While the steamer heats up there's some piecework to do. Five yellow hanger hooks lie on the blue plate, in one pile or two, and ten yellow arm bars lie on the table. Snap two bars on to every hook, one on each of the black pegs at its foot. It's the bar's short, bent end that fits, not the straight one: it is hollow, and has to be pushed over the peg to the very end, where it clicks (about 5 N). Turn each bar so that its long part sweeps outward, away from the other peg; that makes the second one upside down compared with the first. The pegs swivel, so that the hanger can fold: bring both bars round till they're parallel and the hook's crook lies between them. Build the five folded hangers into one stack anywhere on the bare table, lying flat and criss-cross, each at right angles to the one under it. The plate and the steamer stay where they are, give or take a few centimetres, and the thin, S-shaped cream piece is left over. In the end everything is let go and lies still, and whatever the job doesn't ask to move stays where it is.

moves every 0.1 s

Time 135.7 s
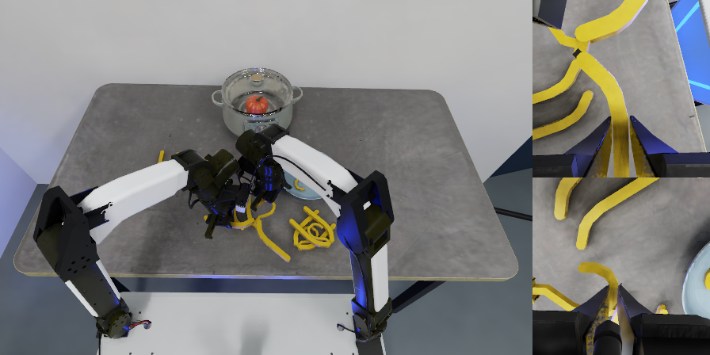C555 R504689361502600500551499586005 L479690344526596491474498403012

R498500499 L506500504502500498490
R498500499 L506500505502500498490
L506500505502500497490
L506500504502500497490
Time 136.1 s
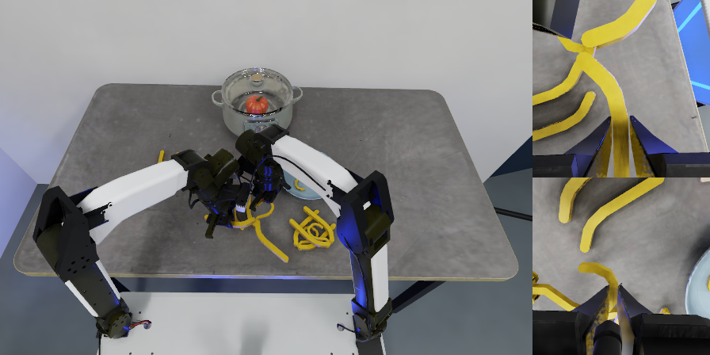C555 R503689361500600499551501586006 L480690345527596492474499403012

L505500503
L504499503
L503499502
L503499502
L503499502
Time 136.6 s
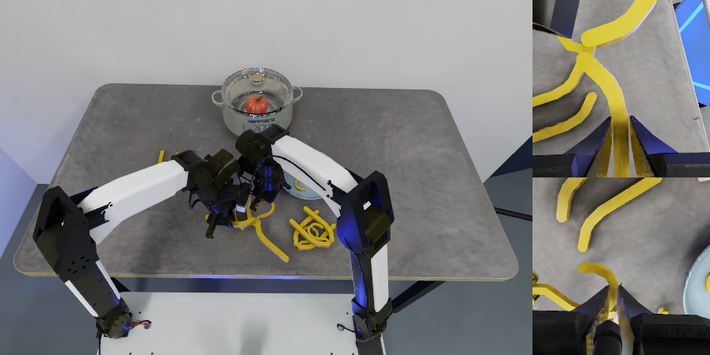C555 R504689361501600500551500586005 L480690345527596492474500403012

L503499501
L502499501
L502499501
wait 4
L501499501500500500514
L501499501500500500513
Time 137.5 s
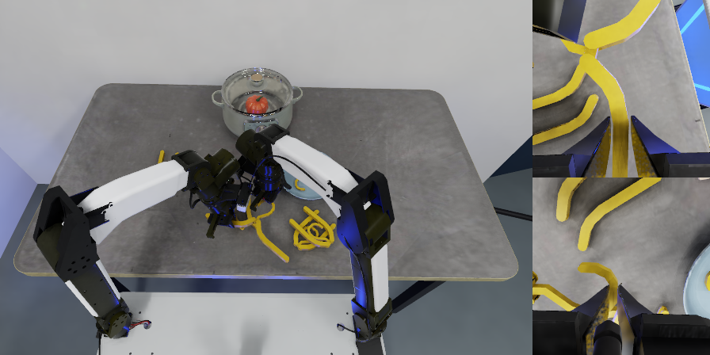C555 R504689361501600500551500586005 L481690345528596493474500403014

L500500500500500500510
R507500505502500497495 L491504495498500504500
R507500505502500497495 L491504496498500505500
R507500505502500497495 L491504496498500505500
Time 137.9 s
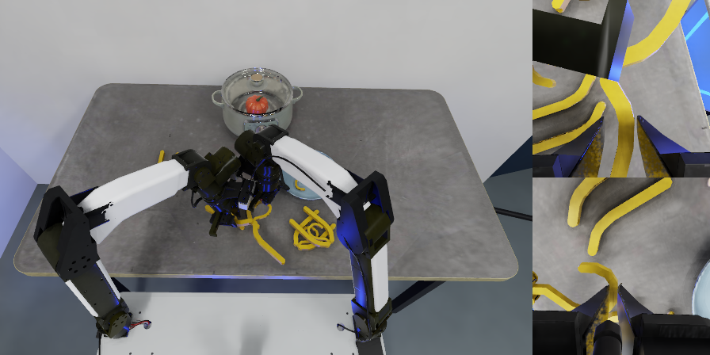C555 R502689360498600498551503586006 L483689347532595494474503403024

R507500504502500497495 L487491495499496500516
R506500504502500497495 L486477496501492495516
R508500496501512498495 L487474491503480481540
R510500488500525498495 L489482487503470470538
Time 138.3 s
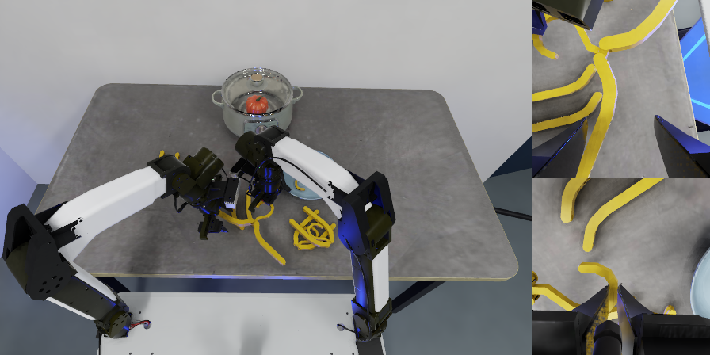C555 R504689359501600499557501582006 L477683343543590502490507401060

R512498483501536499495 L493495487502468464537
R512498482501542500495 L497501491501470462519
R510499484501539500495 L499509493500476463508
R508499487501534500495 L501511495500481464500
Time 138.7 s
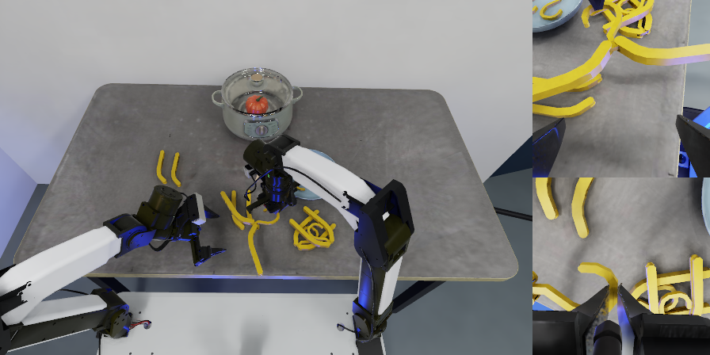C555 R509688352501600499588500548006 L473688337573564523528503404088

R504500494501520500495 L512503503501488475500
R501500499501510500495 L521494510502494485500
R500500501501503500495 L528490515503497493500
L528495515502498497500
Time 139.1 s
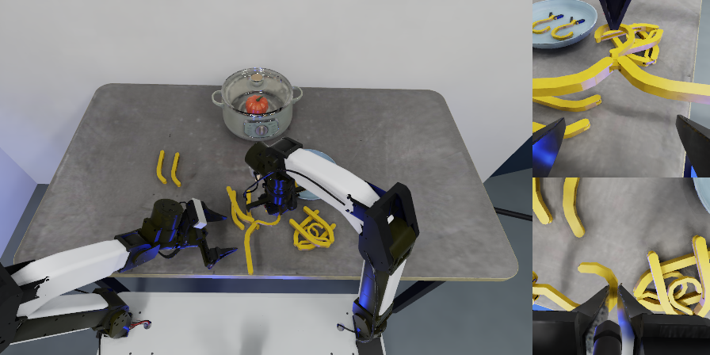C555 R510688351501600499593500537006 L481689340581552529535497406088

L528494515502498498500
L527495515
L527495515
R497500499 L529494516
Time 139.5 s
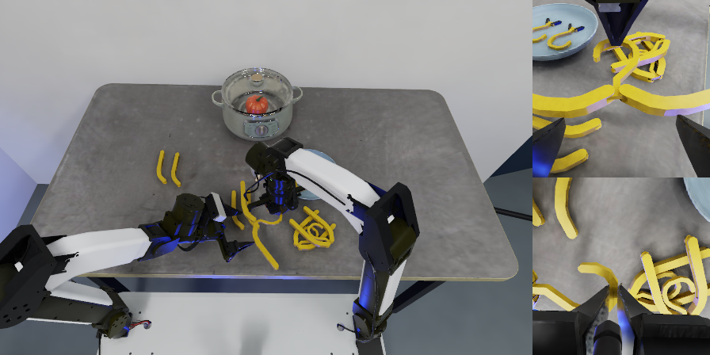C555 R511688352503600500593497537006 L491690344580553529536497407088

R495500498 L530492515502499498500
R495500498 L530492514502499498500
R496500499 L522493512503499498490
L515494509503499498490
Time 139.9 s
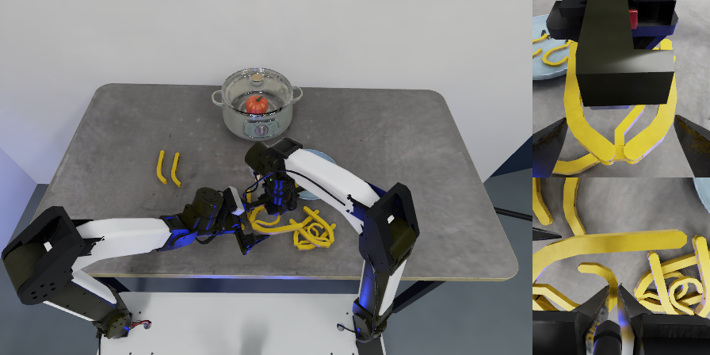C555 R509688351501600499593500537006 L500690348580552529536498407082

L508495506502499498490
R502500501 L504495504501499499495
R502500501 L502495503
R502500501 L502496503
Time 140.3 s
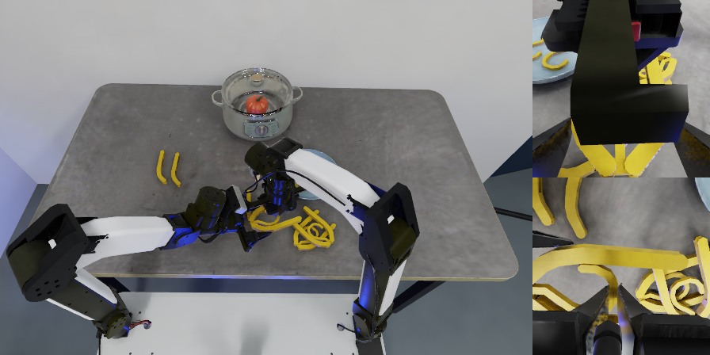C555 R509688351500600499593500537006 L501690348580552529536498407075

R503500501 L501496503
R502500501 L501496503
R502500501 L501496502
R502500501 L501497502
L500498502
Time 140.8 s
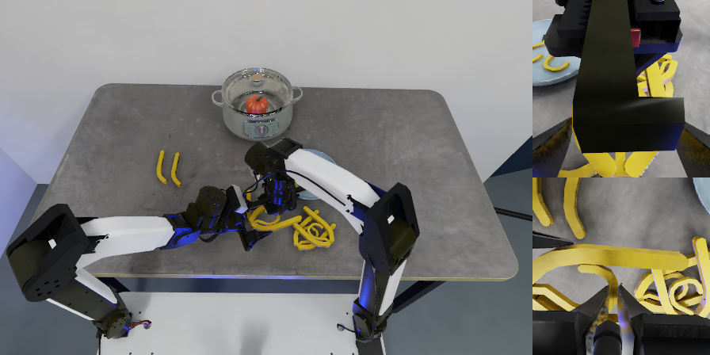C555 R509688351501600500593500537006 L501689349580552530536498407075

L500498501
hold
hold
L500499501501500499513
L500500500500500500513
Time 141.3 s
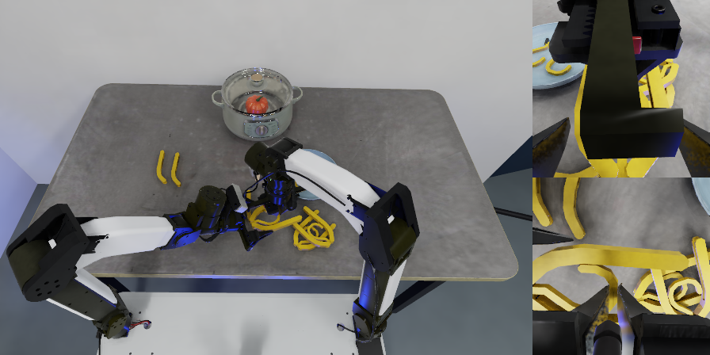C555 R509688351501600500593499537006 L502688349581550531537499407083

L500501499500500500508
L499503498
L499503499
L499503499
R518503504500497500495 L479503493500501502500
R536505508500494500495 L459503487501501503500
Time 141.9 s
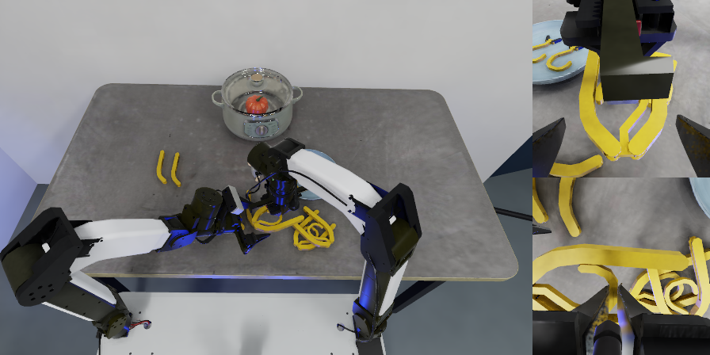C555 R511689351501600499592499539006 L500688348581551531537498407088

R550513506500484500495 L448506505512506516492
R551520501500473501495 L447511525523512529492
R545525498500471501495 L447516538527520540485
R539527499501473501495 L448516541526525545489
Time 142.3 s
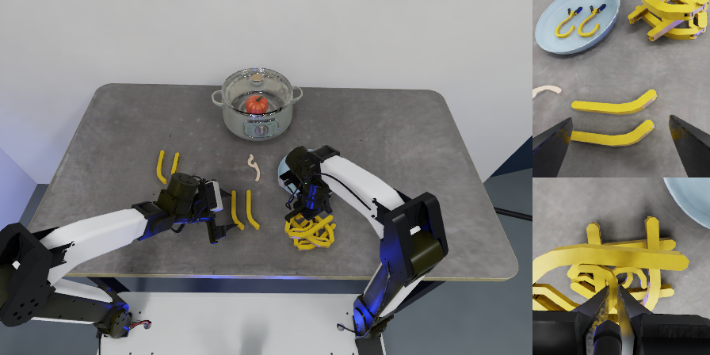C555 R533697352502600498579500562006 L478690358564568536517533407073

R521527500501483501495 L448518543521531546485
R507526502501491501495 L447519542516535545490
R498518502501497502495 L447519541510540543485
R497512501 L448518539505543541489
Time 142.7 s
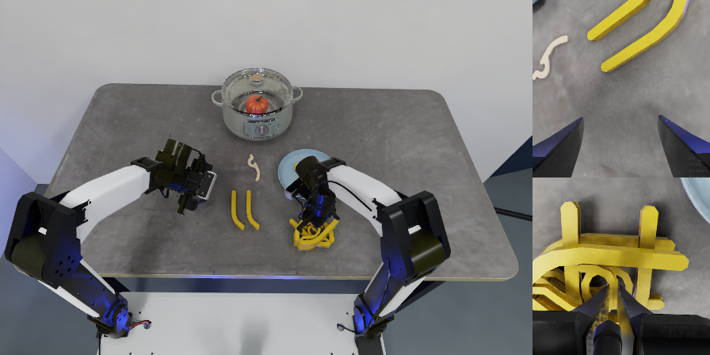C555 R537705352503600499571499570006 L459695377535588531458545421055

R497506501 L448518538498547536485
R497505500 L448517537493549533490
R497503499 L448517536488552528485
R498502499 L449517534483554524489
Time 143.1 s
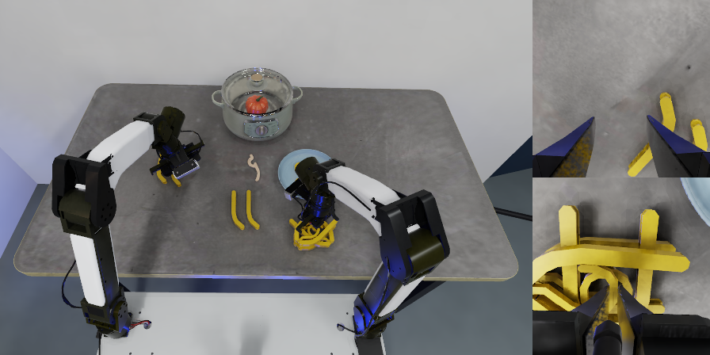C555 R537706352502600499571499570006 L443699394514598516413520454039

R498502499500500501514 L455516526480548517488
R498502499500500501513 L461515516479542512493
R498487501500497501511 L478510501484526506500
R498472503500493501500 L491507490490512502500
